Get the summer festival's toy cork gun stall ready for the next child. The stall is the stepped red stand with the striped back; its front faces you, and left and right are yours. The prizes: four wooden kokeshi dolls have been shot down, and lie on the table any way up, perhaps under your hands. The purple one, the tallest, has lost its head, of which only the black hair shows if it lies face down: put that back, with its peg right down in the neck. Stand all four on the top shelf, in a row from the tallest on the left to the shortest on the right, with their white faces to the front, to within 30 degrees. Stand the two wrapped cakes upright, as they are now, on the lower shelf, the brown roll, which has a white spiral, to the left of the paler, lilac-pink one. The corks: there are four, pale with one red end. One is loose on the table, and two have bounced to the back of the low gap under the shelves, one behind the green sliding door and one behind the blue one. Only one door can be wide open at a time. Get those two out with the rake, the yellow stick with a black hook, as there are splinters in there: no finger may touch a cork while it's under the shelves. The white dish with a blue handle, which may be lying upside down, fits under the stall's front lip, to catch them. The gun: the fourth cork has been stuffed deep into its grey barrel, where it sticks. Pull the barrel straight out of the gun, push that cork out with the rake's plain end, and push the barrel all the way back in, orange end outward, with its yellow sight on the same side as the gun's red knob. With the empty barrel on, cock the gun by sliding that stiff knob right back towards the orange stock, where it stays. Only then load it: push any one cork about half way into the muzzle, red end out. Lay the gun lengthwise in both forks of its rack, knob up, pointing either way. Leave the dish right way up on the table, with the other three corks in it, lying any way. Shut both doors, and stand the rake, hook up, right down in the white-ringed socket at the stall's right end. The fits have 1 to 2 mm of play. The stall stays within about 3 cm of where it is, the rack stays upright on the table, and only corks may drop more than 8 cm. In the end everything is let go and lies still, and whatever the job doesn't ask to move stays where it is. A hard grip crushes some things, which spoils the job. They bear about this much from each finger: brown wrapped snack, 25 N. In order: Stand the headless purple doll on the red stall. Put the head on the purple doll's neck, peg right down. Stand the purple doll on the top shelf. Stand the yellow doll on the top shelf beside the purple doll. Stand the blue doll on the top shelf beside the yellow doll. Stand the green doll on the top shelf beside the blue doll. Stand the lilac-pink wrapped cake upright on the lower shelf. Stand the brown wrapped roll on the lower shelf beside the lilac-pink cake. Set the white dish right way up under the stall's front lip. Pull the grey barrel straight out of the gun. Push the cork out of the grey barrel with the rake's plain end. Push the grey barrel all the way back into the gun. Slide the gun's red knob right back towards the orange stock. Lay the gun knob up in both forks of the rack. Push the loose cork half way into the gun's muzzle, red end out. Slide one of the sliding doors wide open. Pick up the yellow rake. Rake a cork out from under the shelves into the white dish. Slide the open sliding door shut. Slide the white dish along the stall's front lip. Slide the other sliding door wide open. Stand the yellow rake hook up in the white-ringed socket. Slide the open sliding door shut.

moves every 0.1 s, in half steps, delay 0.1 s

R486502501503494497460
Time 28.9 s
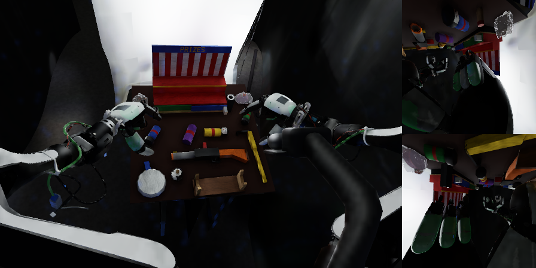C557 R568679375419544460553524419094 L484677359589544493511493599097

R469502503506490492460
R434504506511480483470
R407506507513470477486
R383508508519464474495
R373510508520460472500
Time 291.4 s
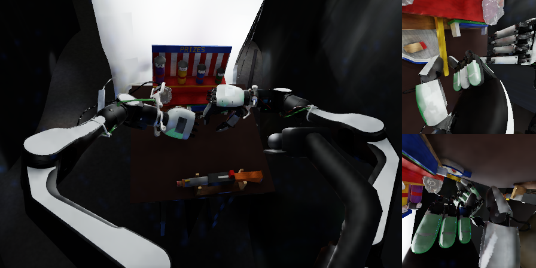C557 R532681375459551424591531472028 L502690381501597525599502490009

L502502542
L502500535
L502500520501500498496
L501500508501498498496
L489500501501486498496
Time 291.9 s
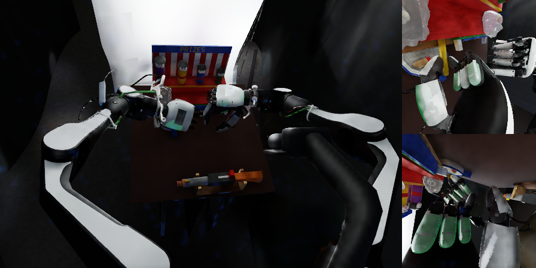C557 R532681375459551424591531472028 L502691388501597525599501490009

L477498497501476498496
L464498497502470501496
L457498493500472503496
L469498493500482503496
L482498493502490501496
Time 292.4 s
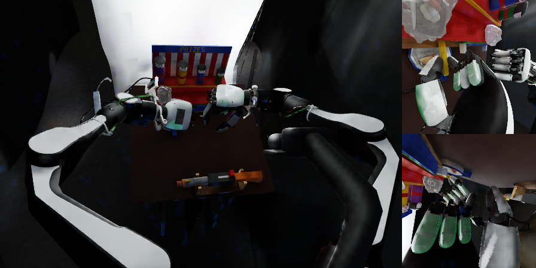C557 R532681375459551424591531472028 L498690388498596526600500507009

L494498488
L502500478
L505500468
L507500462
L507498459497498500496
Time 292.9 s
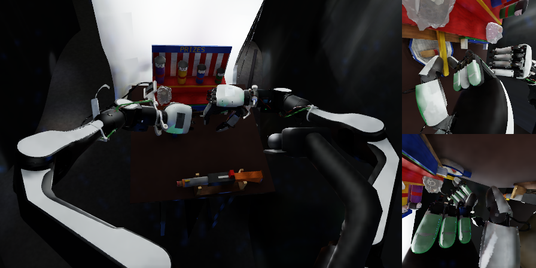C557 R532681375459551424591531472028 L498690383497596527599500510009

L508496458
L509492461
L510492459497498500496
L512492460496498499496
L512492460496500499496
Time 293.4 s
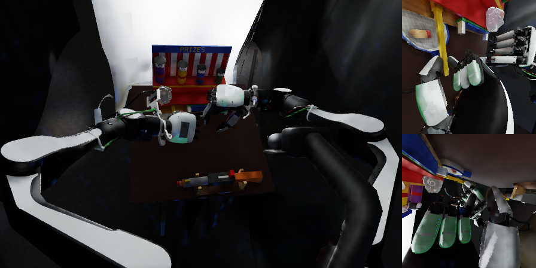C557 R532681375459551424591531472028 L501690374497597525599501511009

L512492460496500499496
L510492462496500499496
L510492462496498502496
L509492464496498502496
L507490469
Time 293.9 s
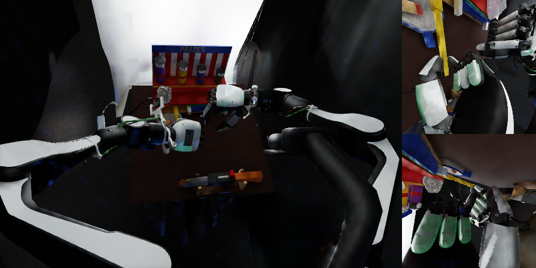C557 R532681375459551424591531472029 L505688366497598521599500511009

L505492475498500499496
L499492479497500500496
L498494480
L499492482497500500496
L498492483
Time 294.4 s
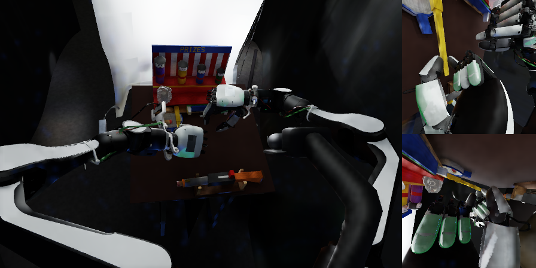C557 R532681375459551424591531472029 L506687360497598518599501511009

L499494489
L498494490
L497494487498498499496
L499494489
L498496490
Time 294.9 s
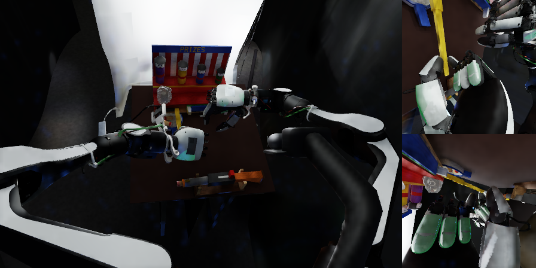C557 R532681375459551424591531472029 L507686356498599517599500511009

L499496492
L498498496
L497498497
hold
hold
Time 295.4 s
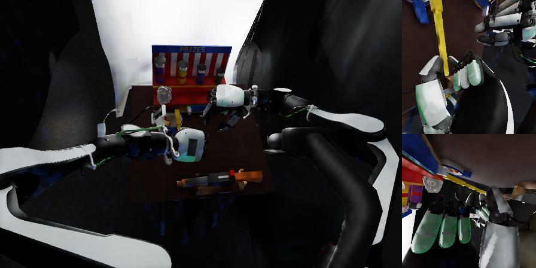C557 R532681375459551424591531472029 L507685355498599517599500511009

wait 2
R496500502513500500500 L500498497
R492502504527500501500 L501494493
R483500502547502499500 L503488484
R480498502564504498500 L502484478
R480496496568504493500 L502478468
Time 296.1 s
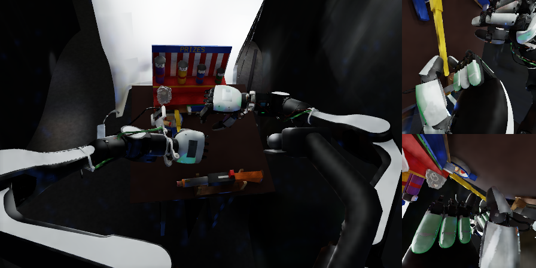C557 R529682377459570442591538482029 L507684353498599516599500511009

R479496494567504490500 L503472464
R477502497568504486500 L496468461494500501496
R476508498565502483500 L490466461493500499496
R472514503563500476500 L472456439486502501496
R467518506563498474500 L458450409476502504496
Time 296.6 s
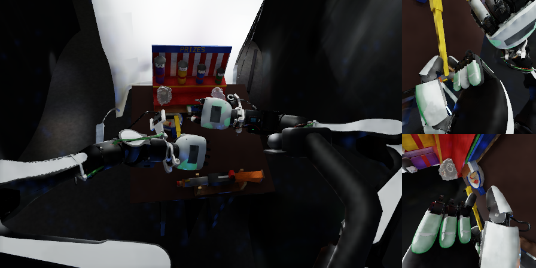C557 R523681380465594493594535503029 L507679345497599512599501512009

R459522506560494471500 L446468389472504506496
R453526503558492470500 L438492386469502506496
R460524498543492476500 L446512408472498506496
R465524492525492482500 L459520433481498505496
R479514494512496492500 L477514468490498502496
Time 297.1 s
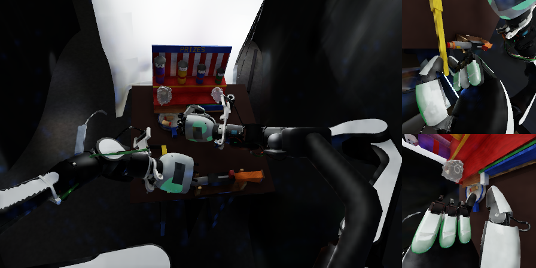C557 R516684384488588546598504519029 L497675319495599487600506508009

R491506495 L489508486495498503496
L497502497
hold
hold
hold
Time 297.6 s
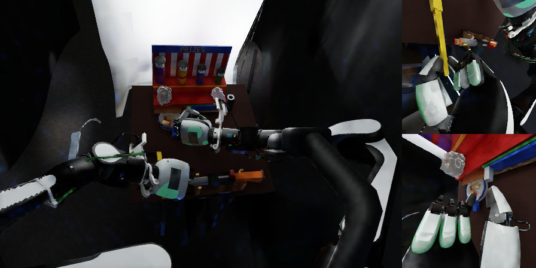C557 R514685383489587549598501520029 L495677316493598483599508508009

R501504508
R500508516
R500514531
R495520537
R492518535
R490516528
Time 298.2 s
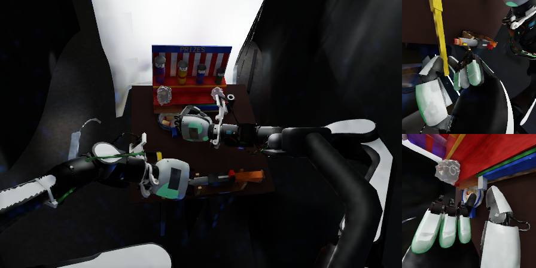C557 R515688389490587549598500519029 L495677316493598483599508508009

R468508510
R450502498
R428500488
R413498484
R430498485
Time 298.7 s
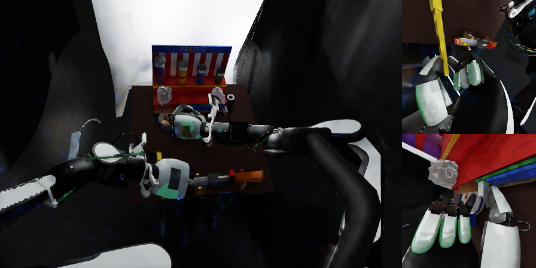C557 R508691392492587549598499518029 L495677316493598483599508508009

R429496483
R426498486
R438496488
R440496485
R446496487
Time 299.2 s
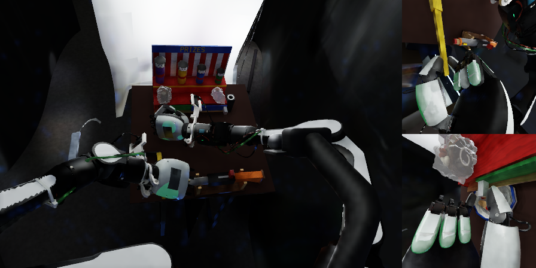C557 R495691390491587549598499519029 L495677316493598483599508508009

R448496488
R455496489
R462498490
R468498492
R471496492
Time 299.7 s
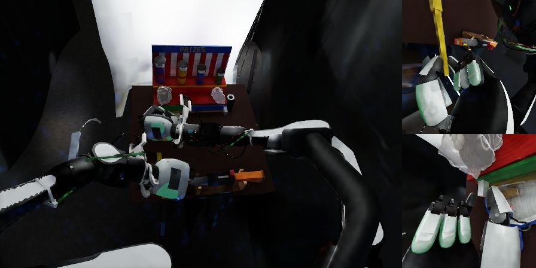C557 R486691388491587549598500519029 L495677316493598483599508508009

R472496493
R477496494
R477496494
R479496494
R484496495
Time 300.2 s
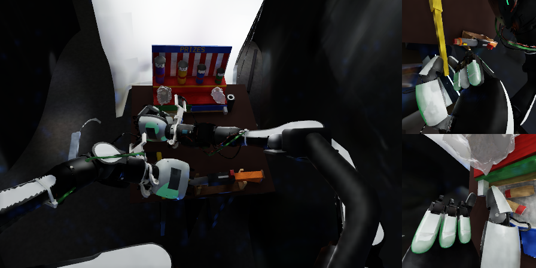C557 R482691388491587549598499519029 L495677316493598483599508508009

R487496494
R488494496
R489494494
R489494494
R489494494
R490494497
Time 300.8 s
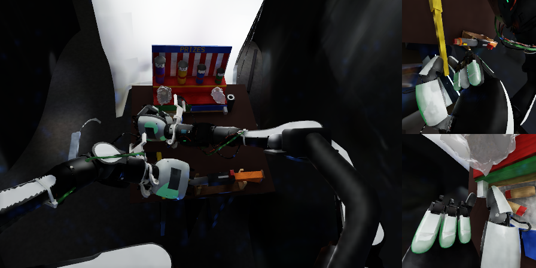C557 R482692388492587548598499518029 L495677316493598483599508508009

R493494497
R493494497
R502492491 L480492496
R511490486 L459484493
R520482470 L444480490
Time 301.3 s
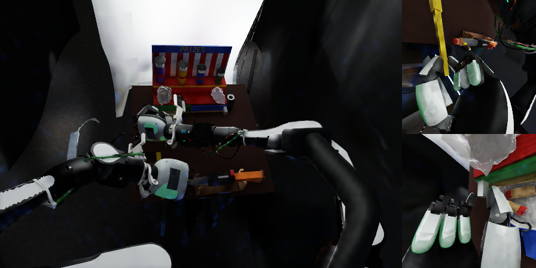C557 R482692388492587549598499518030 L494677316493598484599508508009

R524478458 L437480492
R531490461494500498500 L456488498
R537502473491502495500 L476496498
R549508483488500493500 L492500501
R563512486482500491500
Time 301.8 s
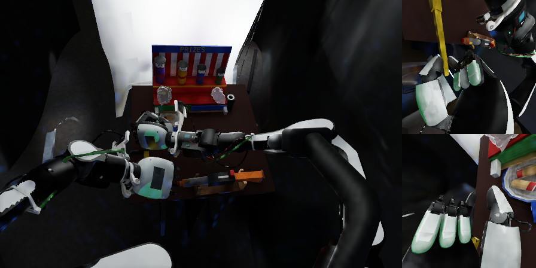C557 R483686376487587547597502523030 L485673314493598484599508508009

R573510490486498489500
R574508491488498490500
R559506504493498492500
R555504506496500492500
R552506503495500493500
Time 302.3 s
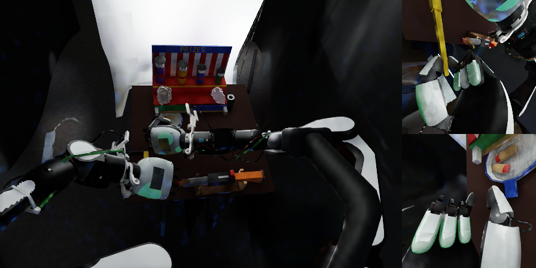C557 R492687371489593534596502526030 L485673314493598484599508508009

R550506499492500494500
R546506504495500493500
R538504507499502494500
R534504509498502496500
R532506505495502496500
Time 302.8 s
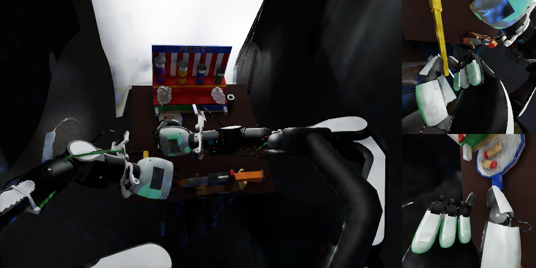C557 R498688368490595529596501529030 L485673314493598484599508509009

R532506505497502495500
R532506505497502495500
R532506505497502495500
R526504509
R521504512
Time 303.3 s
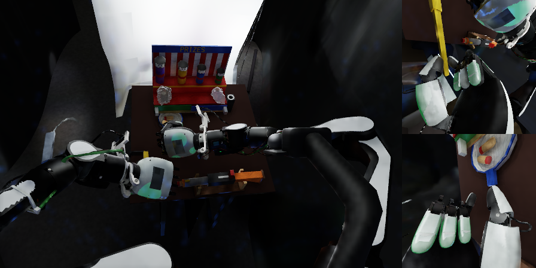C557 R502688366491597524595501531030 L485673314493598484599508509009

R517504514
R517504511
R517504511
R516506513
R512506510
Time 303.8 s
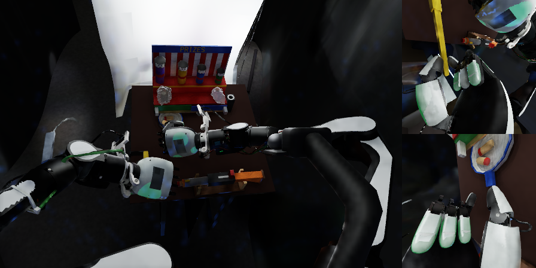C557 R503688367492597525595500531030 L485673314493598484599508509009

R507504503
R504502501
hold
hold
hold
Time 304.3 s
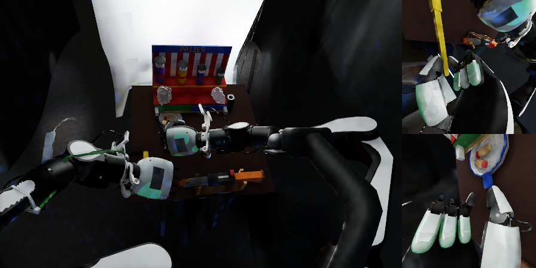C557 R503688368492597525596500530030 L485673314493598484599508509009

hold
R497504507
R493510515
R488520524
R485524524
R483524517
R487524507
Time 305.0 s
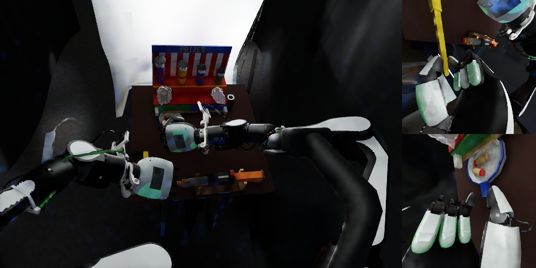C557 R503691373493596525596500528030 L485673314493598484599508509009

R489524501
R493522497499500502500
R493520497
R494516495
R495516496
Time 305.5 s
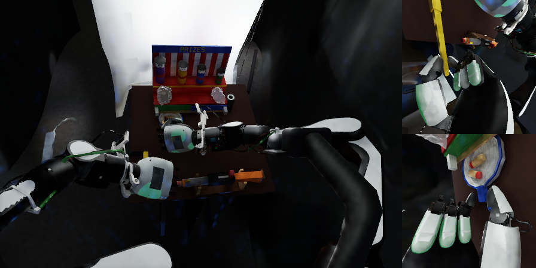C557 R502695374493596525596500528030 L485673314493598484599508509009

R495516496
R497514495
R497508495
R495504493
R495502496
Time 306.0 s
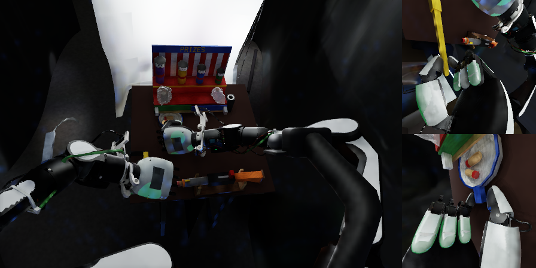C557 R501697374493597525596500528030 L485673314493598484599508509009

R497502497
R498502496
R498502496
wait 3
R498500499500500500468
R498500499500500500468
R500500500498500499481
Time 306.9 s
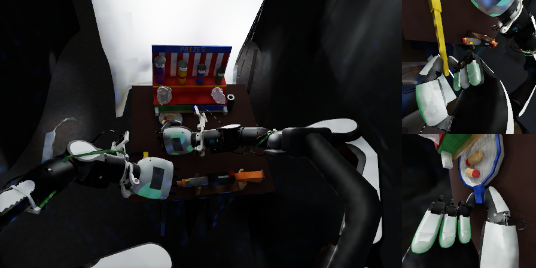C557 R501698374492597525596500528018 L485673314493598484599508509009

R502500501500500500489
R500498503500500500489
R502500501500500500489
hold
hold
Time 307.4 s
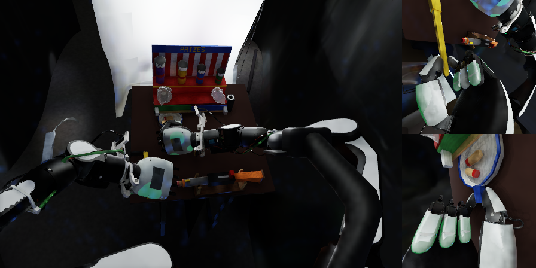C557 R501698374492597525596500529015 L485673314493598484599508509009

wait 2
R504500501
R507498501
R524500499500504500490
R543500501501508498490
R563502502498510499490
R572500507498510499490
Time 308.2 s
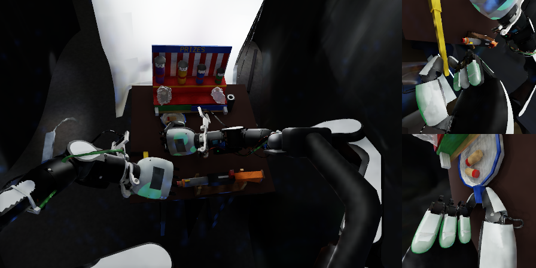C557 R504698373492596525596501527015 L485673314493598484599508509009

R577500513500510497490
R577500516500512497490
R575500519501512498490
R570500518500510500490
R551500513498506499490
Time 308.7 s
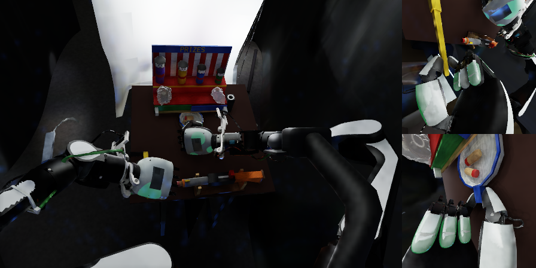C557 R520698375494597525598501520015 L485673314493598484599508509009

R544500512500506497490
R540500512501506498490
R536500509
R532500508501504498490
R525500507
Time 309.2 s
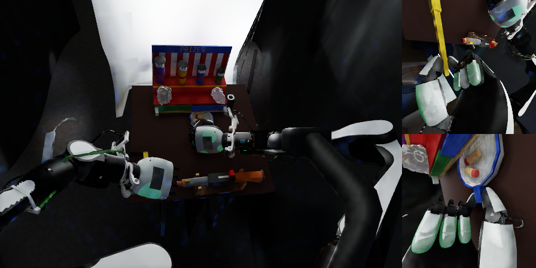C557 R528698377496597525599500516015 L485673314493598484599508509009

R520500504500504500490
R517500504
R520500504
R521500506501502498490
R518500507
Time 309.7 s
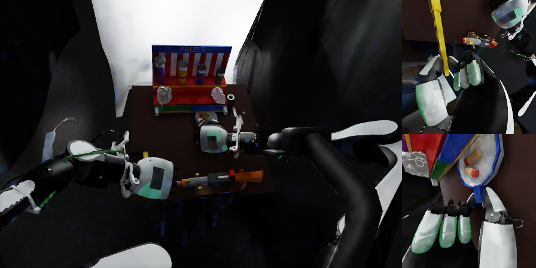C557 R532698378496597526599501514015 L485673314493598484599508509009

R512500504
R509500502
R506500502
R504500501
hold
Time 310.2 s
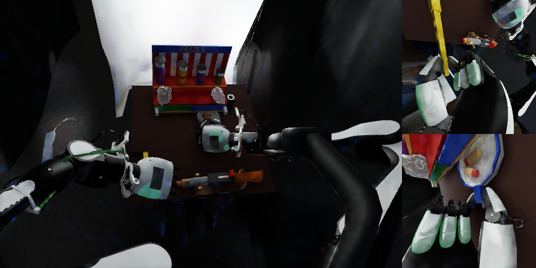C557 R534698379496597526599500514015 L485673314493598484599508508009

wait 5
R500500500500502500523
R500500500500502500523
R500500500500500500519
R500500500500500500511
R500500500500500500507
R500500500498500499506
